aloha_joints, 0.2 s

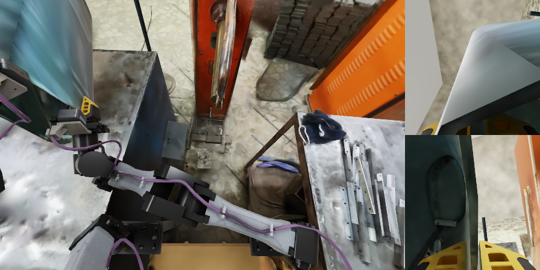R joints 72 170 137 78 57 -30, 329 331 197, 91 11 39, 18 -97 -16, 6. L joints 47 58 45 21 40 81, 302 403 371, 99 12 10, 11 -6 -99, 9. Camera 57 5 560, 43 1 -90, 1 -100 -1
[0.823, 1.016, 0.777, 0.370, 0.699, 1.408, 0.09, 1.253, 2.968, 2.395, 1.355, 0.990, -0.517, 0.06]

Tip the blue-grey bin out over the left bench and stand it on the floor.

[0.837, 0.981, 0.772, 0.470, 0.752, 1.380, 0.00, 1.240, 2.949, 2.423, 1.396, 0.940, -0.559, 0.00]
